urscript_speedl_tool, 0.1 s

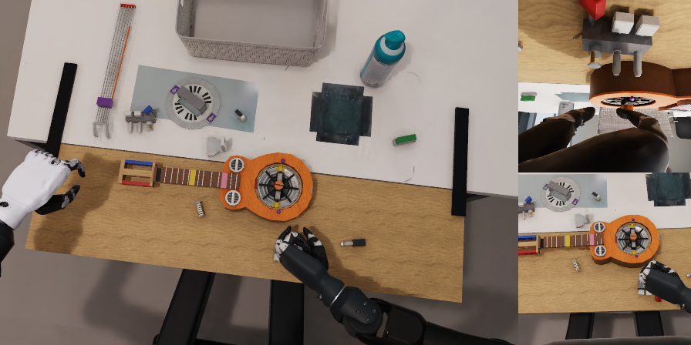R 84 957 76, 7 59 80, -100 3 7, 25, tips -16 95 167, -16 144 177, -33 104 137, -39 104 115, -53 104 115. L -345 863 158, 52 85 -3, 45 -25 85, 21, tips 42 109 147, 41 159 145, 50 116 106, 63 116 91, 86 113 82. Camera 1038, 0 98 20, 100 0 0

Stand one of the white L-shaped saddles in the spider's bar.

speedl(in_tool([0.100, -0.050, -0.029, 0.03, 0.08, -0.04]), a=5) # right
rq_move(164) # right
set_thumb([0.000, 0.000, 0.000]) # right
set_index([0.000, 0.000, 0.000]) # right
set_middle([0.000, 0.000, 0.000]) # right
set_ring([0.000, 0.000, 0.000]) # right
set_little([0.000, 0.000, 0.000]) # right
speedl(in_tool([0.000, 0.000, 0.000, 0.00, 0.00, 0.00]), a=5) # left
rq_move(160) # left
set_thumb([0.000, 0.000, 0.000]) # left
set_index([0.000, 0.000, 0.000]) # left
set_middle([0.000, 0.000, 0.000]) # left
set_ring([0.000, 0.000, 0.000]) # left
set_little([0.000, 0.000, 0.000]) # left
